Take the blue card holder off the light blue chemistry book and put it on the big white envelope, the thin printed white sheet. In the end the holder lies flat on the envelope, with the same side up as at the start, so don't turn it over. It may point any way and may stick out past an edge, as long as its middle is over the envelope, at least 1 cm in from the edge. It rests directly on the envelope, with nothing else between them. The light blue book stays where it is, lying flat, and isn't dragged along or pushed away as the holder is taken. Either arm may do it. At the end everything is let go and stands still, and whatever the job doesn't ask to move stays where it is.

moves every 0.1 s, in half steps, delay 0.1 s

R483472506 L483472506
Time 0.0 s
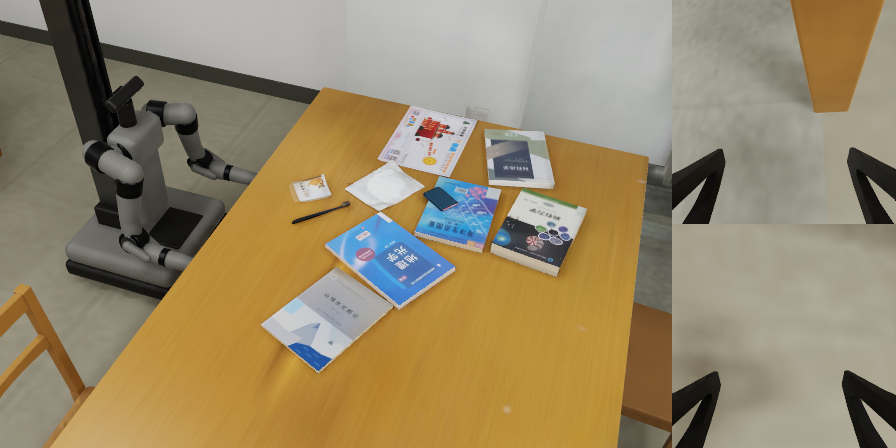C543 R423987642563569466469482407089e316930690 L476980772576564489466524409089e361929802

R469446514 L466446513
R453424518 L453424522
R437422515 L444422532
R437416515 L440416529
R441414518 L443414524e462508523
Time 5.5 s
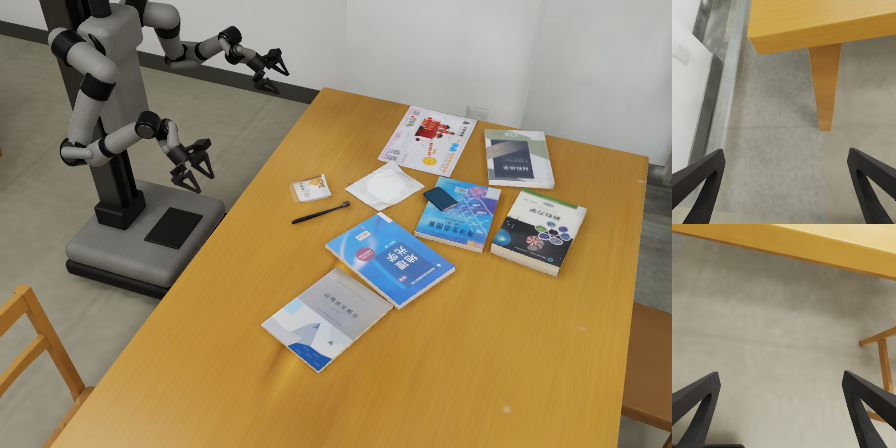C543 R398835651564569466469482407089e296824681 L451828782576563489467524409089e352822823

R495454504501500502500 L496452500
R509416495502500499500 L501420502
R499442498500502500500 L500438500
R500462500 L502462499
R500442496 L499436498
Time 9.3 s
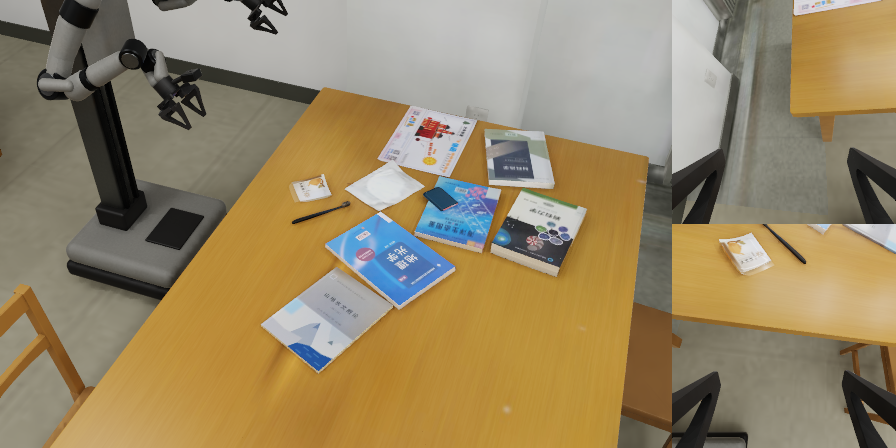C543 R399780651563570466469483406089e297767681 L453774781576564489467524409089e353766821

B518495498
B518495497
B518495497
B518495497
B518495497
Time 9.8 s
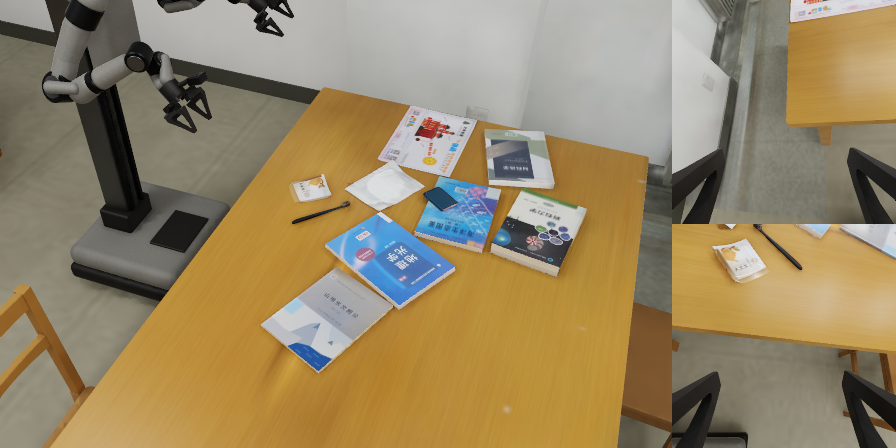C543 R403780647563570466469483407089e301767678 L457774777576564489466524409089e358766817

B518495497
B518495497
B518495496
B518495497
B518495497
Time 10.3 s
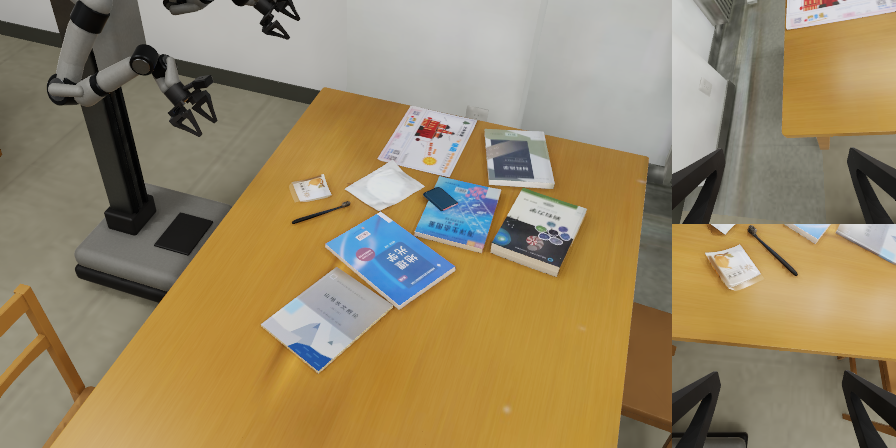C543 R407780642563570465468483407089e305767674 L463774772576564488465524410089e364766813

B518495497
B518495497
B518495497
B518495497
B518495497
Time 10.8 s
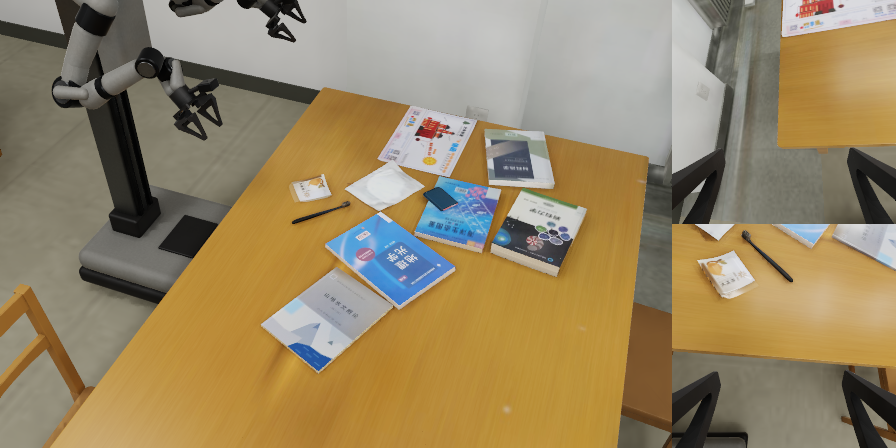C543 R411780638562570465467483407089e310767671 L468774767576564488464524410089e369766809

B518495497
B518495496
B518495496
B518495497
B519495497
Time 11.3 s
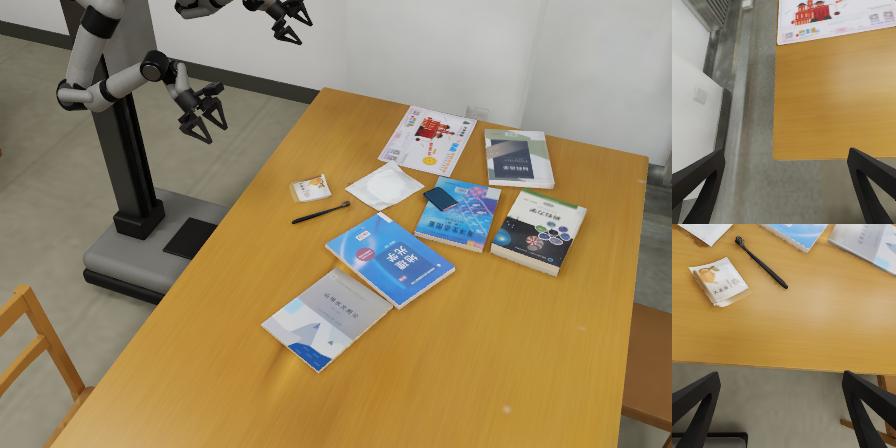C543 R415780634562570464466483407089e314767668 L473774762575564487464524410089e374766806

B519495497
B519494497
B518494497
B518494497
B518495497
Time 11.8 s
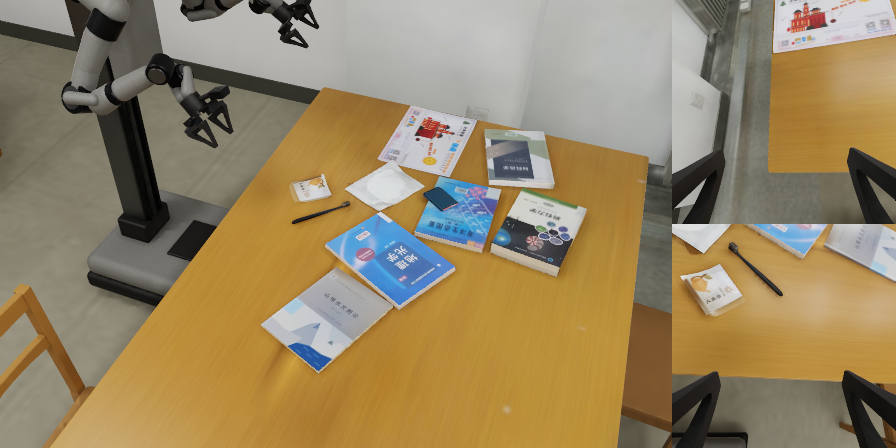C543 R419780630562570464465483408089e318767664 L478774758575564486463524410089e379766802

B518495497
B518495497
B518495496
B518495496
B518495497
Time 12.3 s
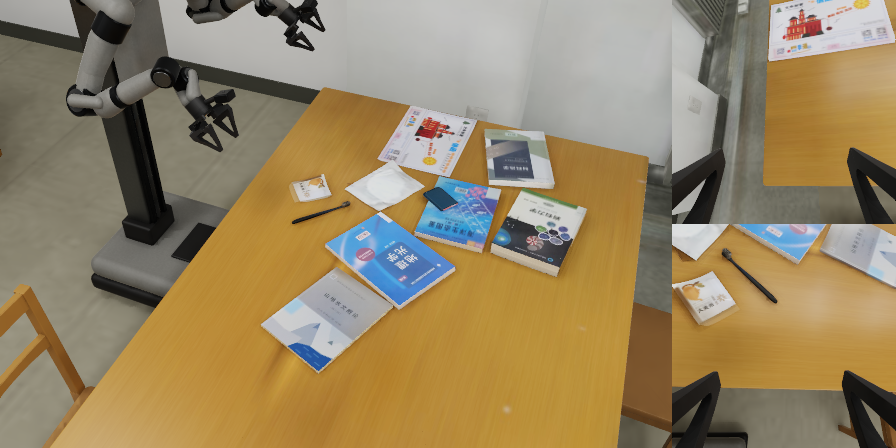C543 R423780625562570463465483408089e322767661 L483774753575564486462524411089e385766797

B518495497
B518495497
B518495497
B518495497
B518495497
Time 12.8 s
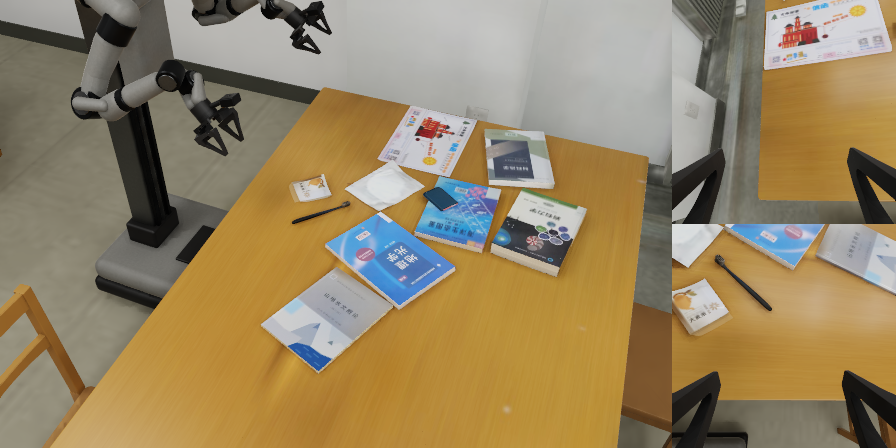C543 R427780621561570463464483408089e326767657 L488774748575564485461524411089e390766793

B518495497
B518495497
B518495497
B518495497
B518495496
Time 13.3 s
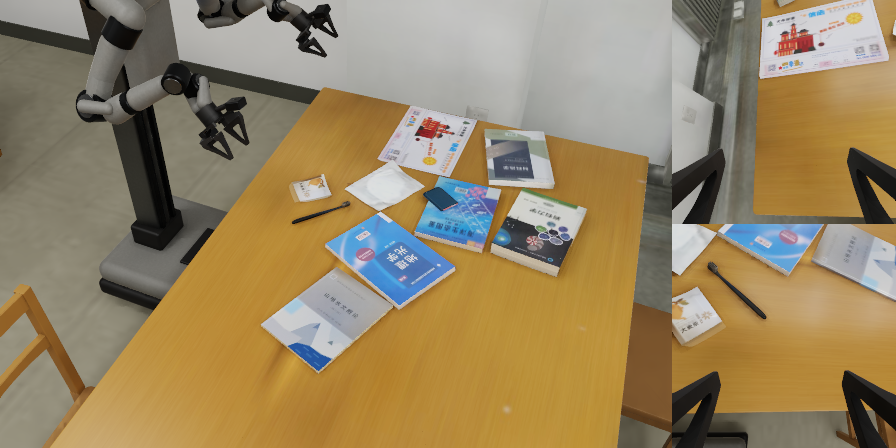C543 R431780616561570462463483409089e331767653 L493774742575564484461524411089e396766789

B518495496
B518495497
B518495497
B518495497
B518495497
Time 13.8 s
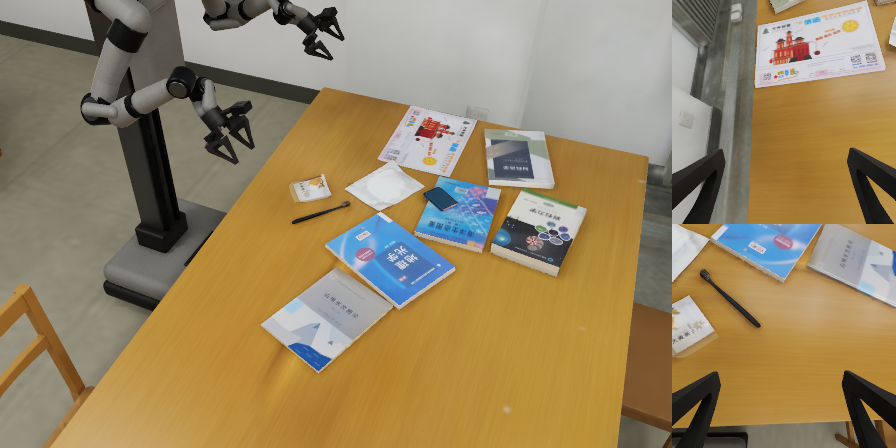C543 R435780612561570462462483409089e335767649 L498774737575564484460524412089e401766785

B518495497
B518495497
B518495497
B518495497
B518495496
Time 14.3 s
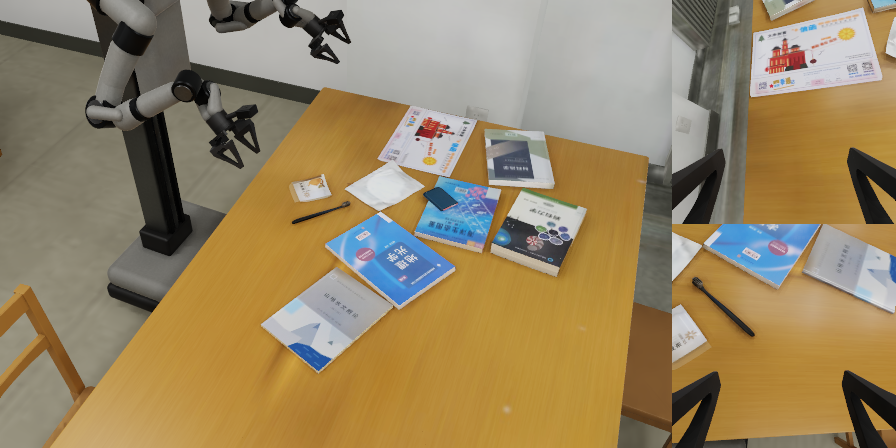C543 R438780608560570461462483409089e339767646 L502774733575564483459524412089e406766781

B519495496
B519494497
B519494497
B518495497
B518495497
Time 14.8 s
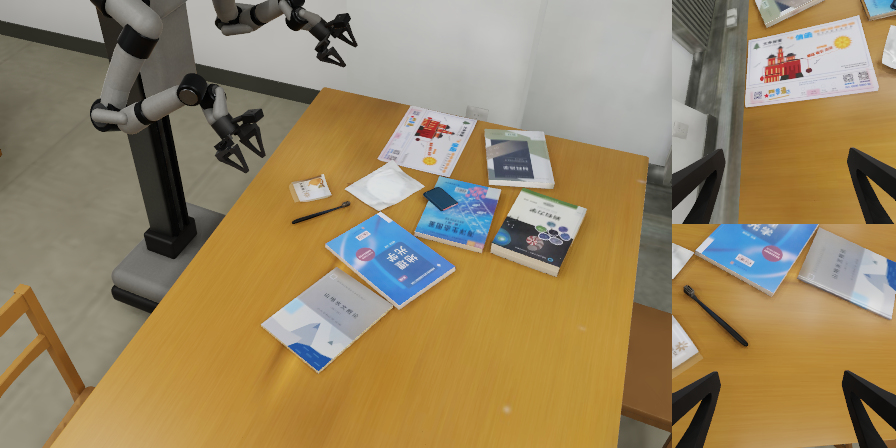C543 R442780603560570461461483410089e343767642 L507774728575564483458524412089e411766776

B518495497
B518495497
B518495497
B518495497
B518495497
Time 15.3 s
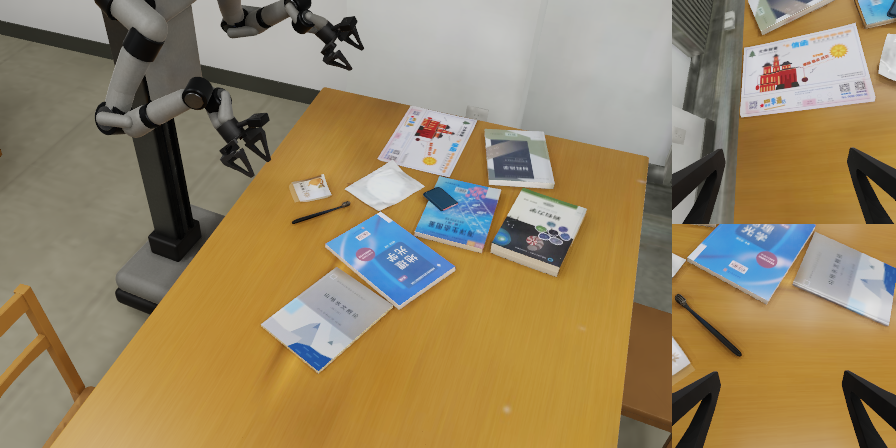C543 R445780598560570460460483410089e347767639 L512774723574564482458524413089e416766772

B518495497
B518495497
B518495496
B518495496
B518495497
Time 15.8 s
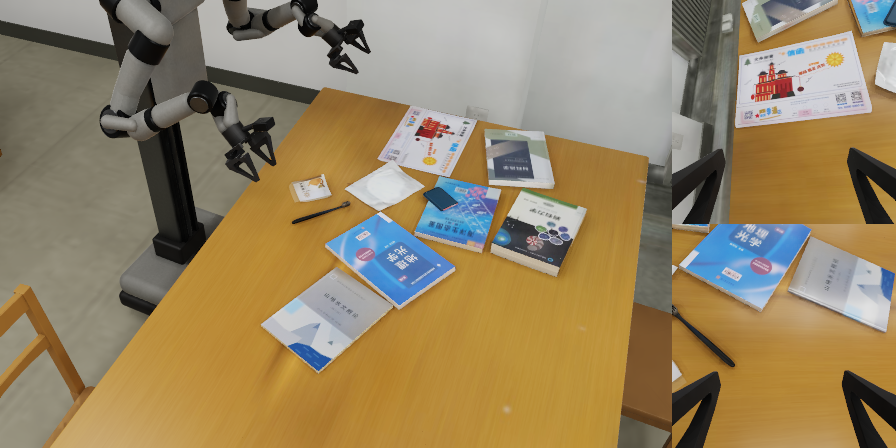C543 R449780594559570460459483410089e351767635 L516774717574564481457524413089e421766768

B518495497
B518495497
B519495497
B519495497
B519495497
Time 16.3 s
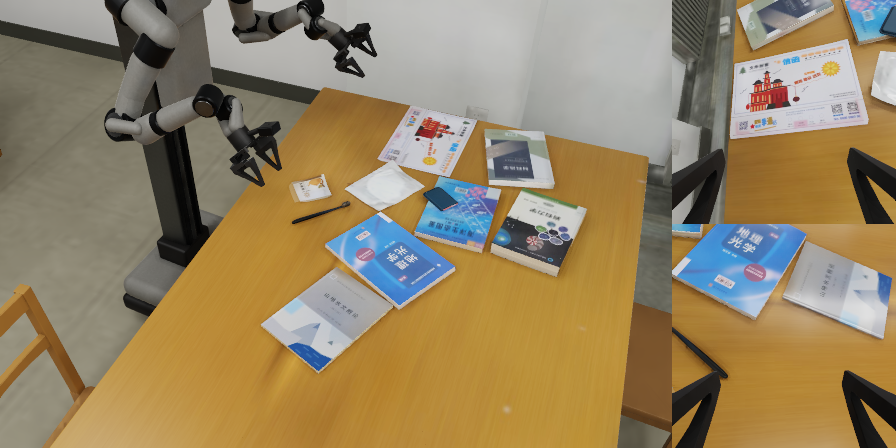C543 R453780589559570459459483411089e355767631 L521774712574564481456524413089e427766763

B518495497
B518495497
B518495497
B518495497
B518494497
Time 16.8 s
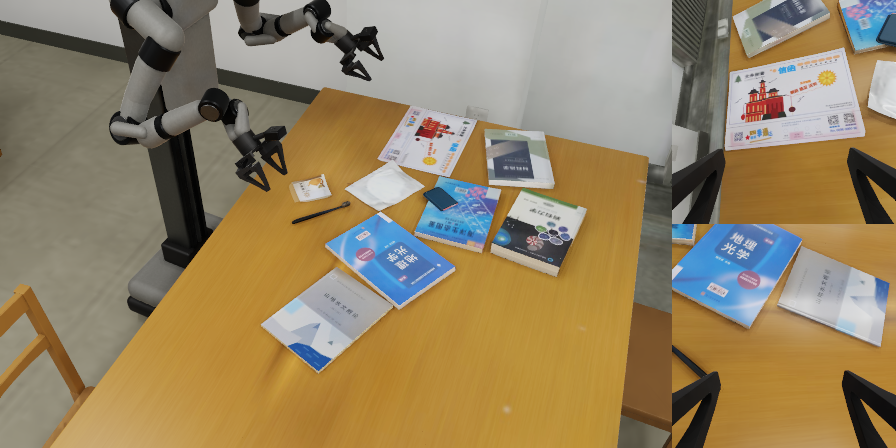C543 R457780584559570459458483411089e359767627 L526774706574564480456524414089e432766758

B518494497
B518495497
B518495496
B518495497
B518495497
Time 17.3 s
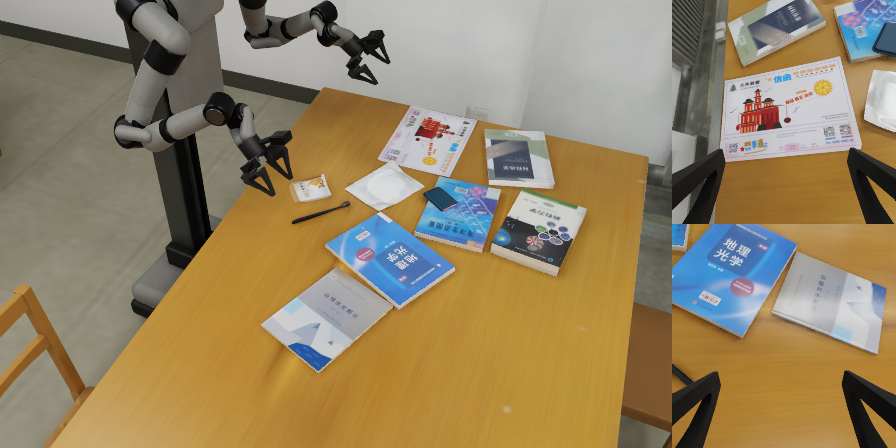C543 R460780579558570458457483411089e363767623 L530774701574564479455524414089e437766754

B518495497
B519495497
B519495497
B519495497
B518495497
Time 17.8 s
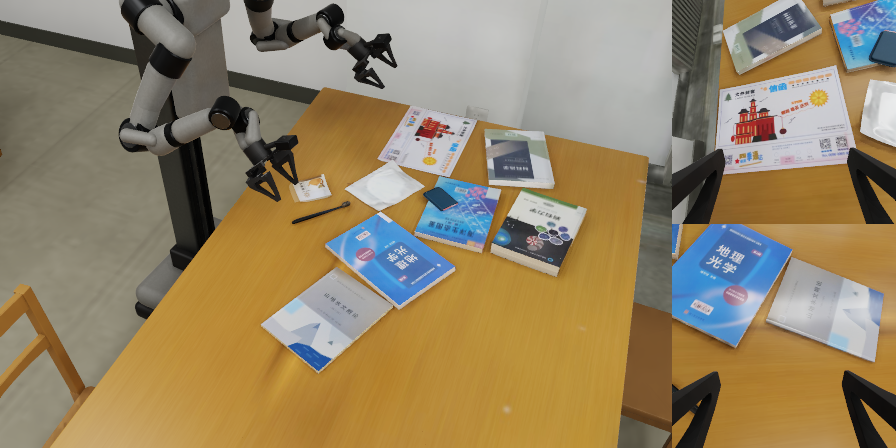C543 R464780574558570458456483412089e367767619 L535774696574564479454524415089e441766749

B518495497
B518495497
B518495496
B518495496
B518495497
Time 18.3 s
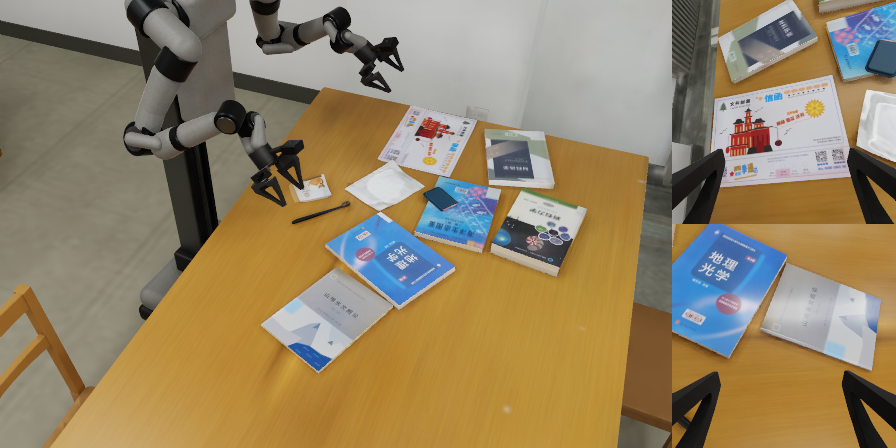C543 R467780570558570457456483412089e370767615 L539774691573564478453524415089e446766745

B518495497
B518495497
B518495497
B518495497
B518495497
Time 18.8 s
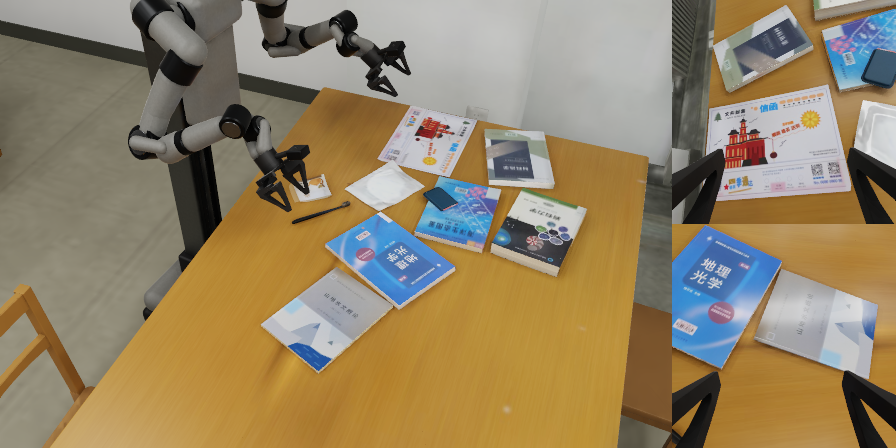C543 R470780565557570457455483412089e374767611 L543774685573564478453524415089e451766741

B518495497
B518495497
B518495497
B518495497
B518495497
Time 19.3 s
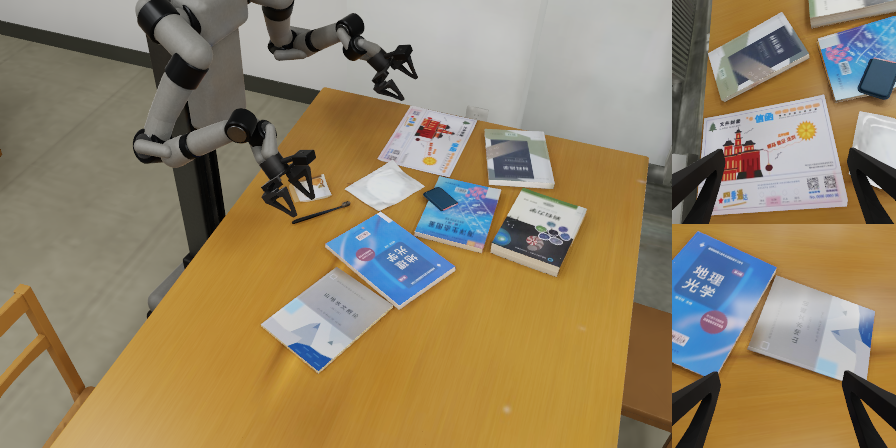C543 R474780560557570457454483413089e378767607 L548774679573564477452524416089e456766735

B518495497
B519495497
B519495497
B519495497
B518495497
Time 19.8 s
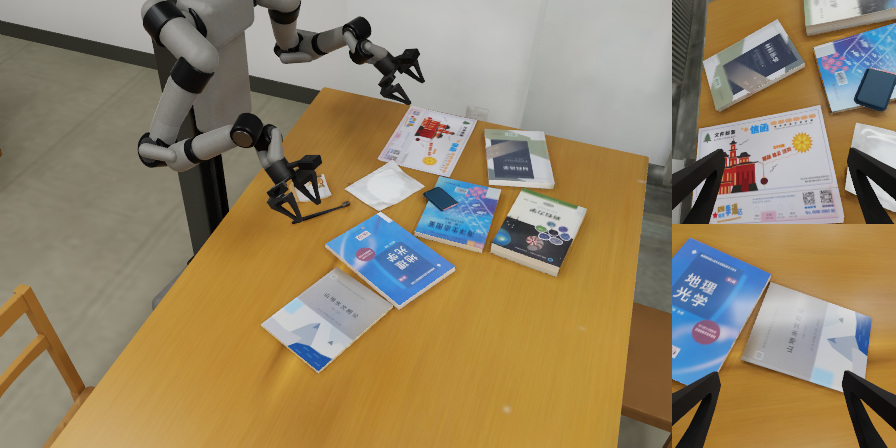C543 R477780555557570456453483413089e382767603 L553774674573564476451524416089e461766731

B518495497
B518495496
B518495497
B518495497
B518495497
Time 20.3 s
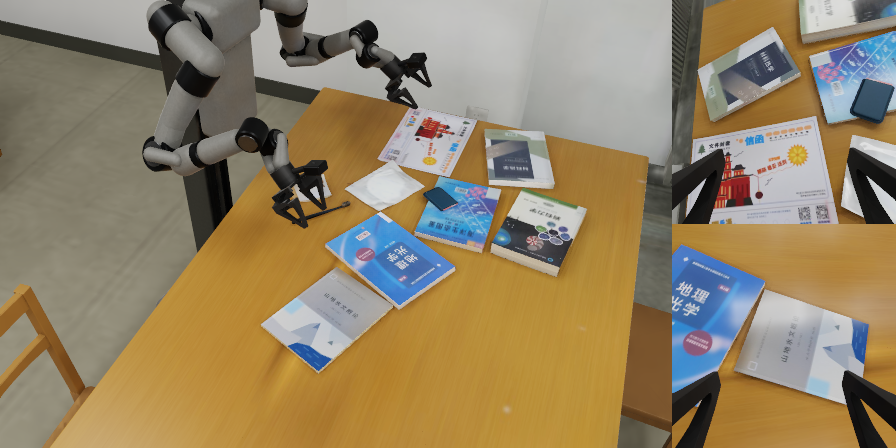C543 R480780550556570456453483414089e385767599 L557774668573564476451524417089e466766726

B518495497
B518495497
B518495497
B518495497
B518495496
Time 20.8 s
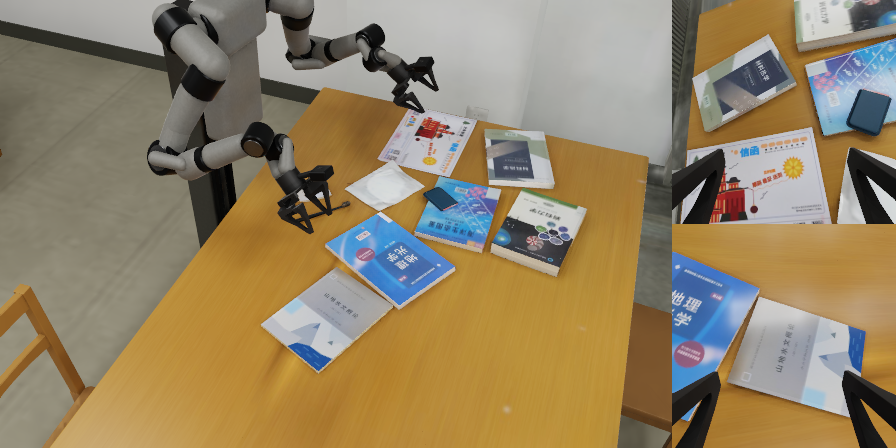C543 R483780546556570455452483414089e389767595 L561774664572564475450524417089e470766722

B519495496
B514496498
B509497499
hold
hold
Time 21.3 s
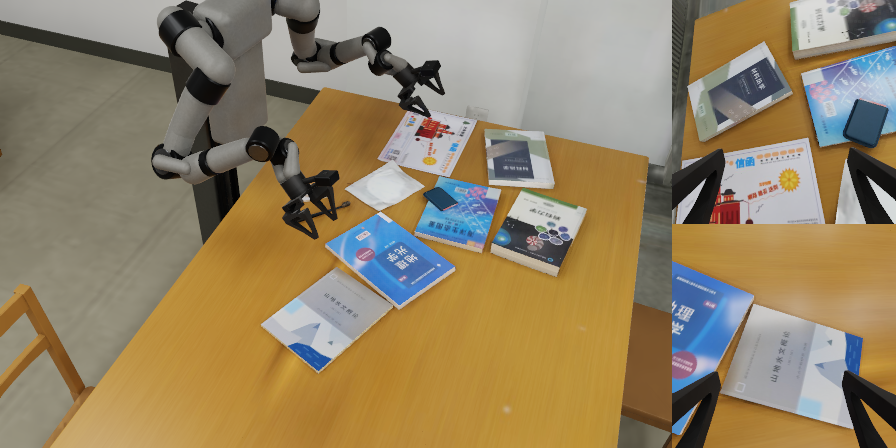C543 R486780542556570455452483414089e392767592 L564774659572564475449524417089e475766717

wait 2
L502520480503506508500
L504542462506512517500
L506550454508514521500
L510542456509514518500e539486471
L508542457508514516500e533488470
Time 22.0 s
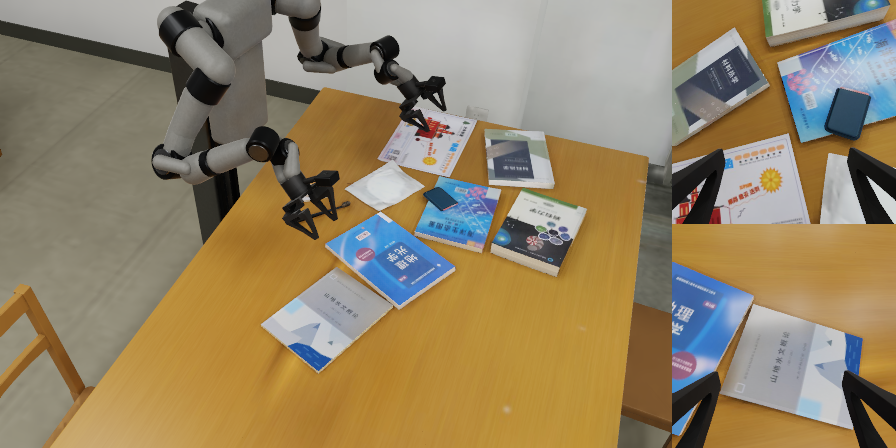C543 R486780542556570455452483414089e392767591 L564783651562573471440521423089e480764715

L511544458506512517500
L509546454507514519500
L513540457508512516500
L513538457508512516500
L513542454506514517500
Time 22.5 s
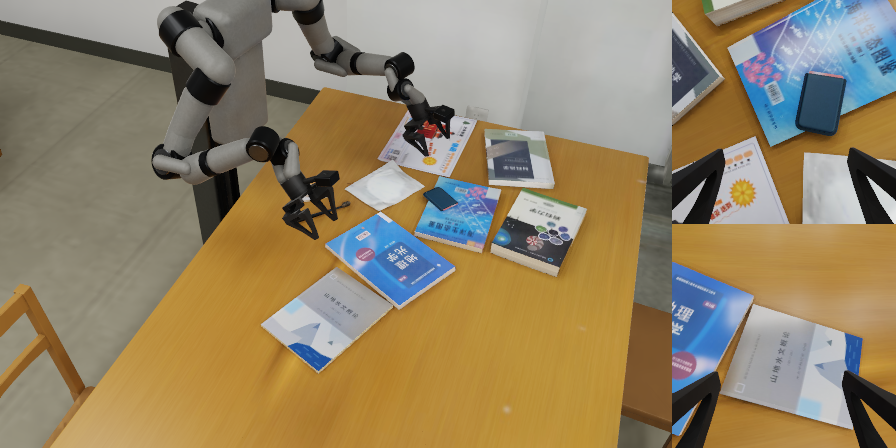C543 R486780542556570455452483414089e392767591 L565799639542586471427513433089e491758708

L513540454505514516500
L514538458505512516500
L512536462507512515500
L512530466505510511500
L512520471503508508500
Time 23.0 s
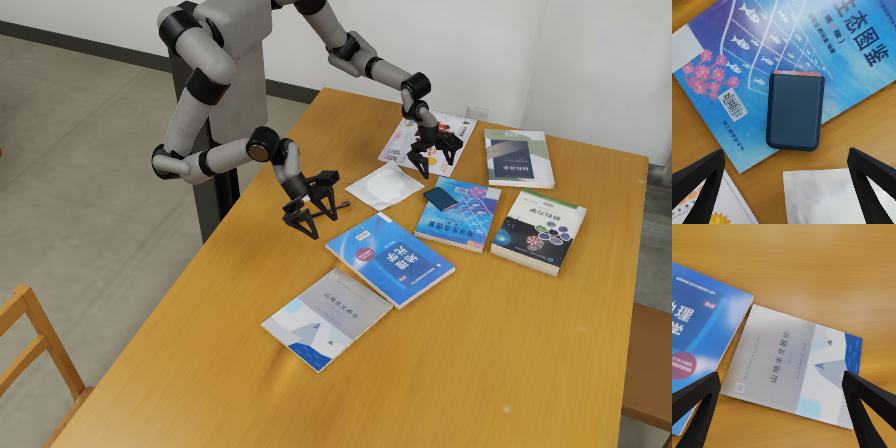C543 R486780542556570455452483414089e392767591 L565811630526593472419505442089e500751700

L508506483500504504500
L506506487500504504500
L504512488
L504512488502504503500
L501510487
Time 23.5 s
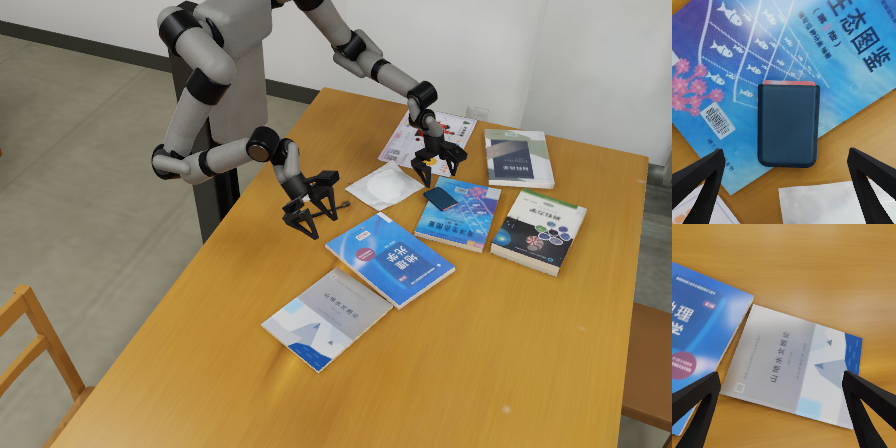C543 R486780542555570455452483414089e392767591 L566817626519594473416501446089e504747694

L505506490501502502500
L504506491
L503508489501504502500
L503508489e509484485
L503500493
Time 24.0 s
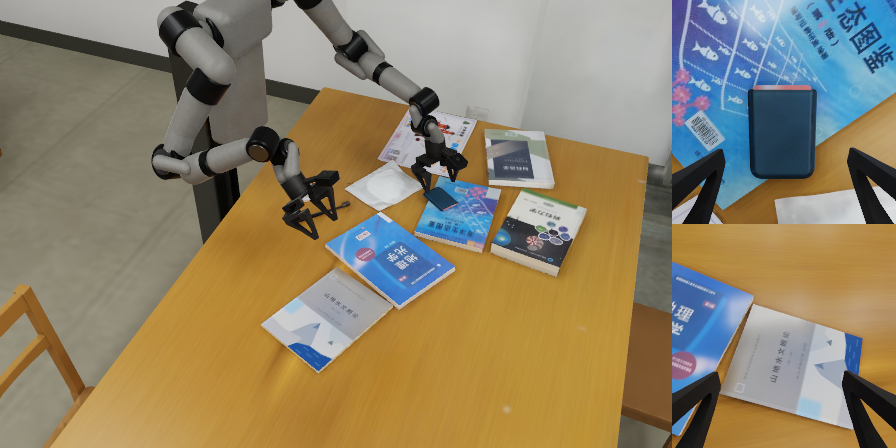C543 R486780542555570455452483414089e392767591 L566820625516595474415500448089e505745691

L505492497
L506492498
L503494498
L503494498
L503496501
L502496499
L502496499
L502496499
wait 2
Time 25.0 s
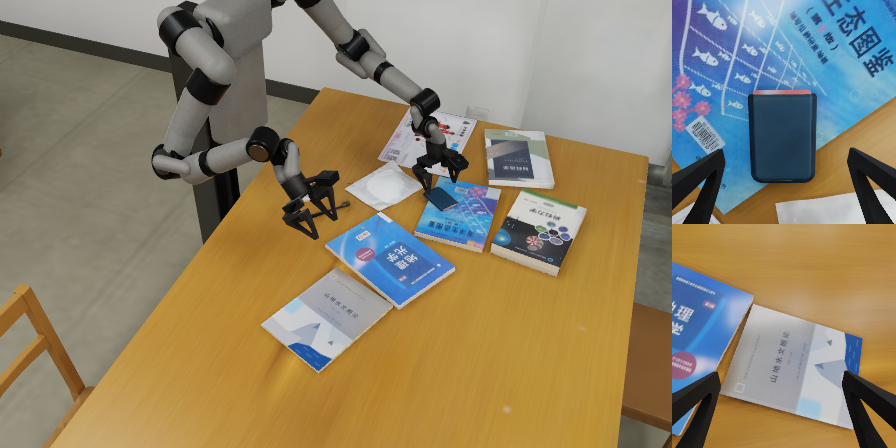C543 R486780542555570455452483414089e392767591 L567819624517595473415501448089e505744690

hold
L502510499501500502500
L505520497
L504524495
L502520492499500503500
L501516494
